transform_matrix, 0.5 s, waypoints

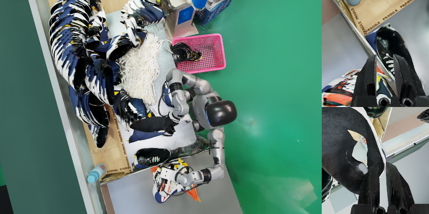R 267 23 337, 58 47 -67, -12 86 50, 8. L 362 231 251, 72 -33 -62, -53 -83 -17, 20. Camera 263 -59 1322, -1 -4 -100, -96 28 0
right matrix: -0.808 -0.123 0.576 0.267 0.202 0.860 0.468 0.023 -0.553 0.495 -0.670 0.337; gripper: 0.008
left matrix: 0.457 -0.528 0.716 0.362 -0.450 -0.831 -0.325 0.231 0.767 -0.173 -0.618 0.251; gripper: 0.020

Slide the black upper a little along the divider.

right matrix: -0.821 -0.126 0.558 0.267 0.193 0.857 0.477 0.016 -0.538 0.499 -0.679 0.336; gripper: 0.000
left matrix: 0.383 -0.625 0.680 0.413 -0.751 -0.639 -0.165 0.215 0.538 -0.447 -0.714 0.198; gripper: 0.019
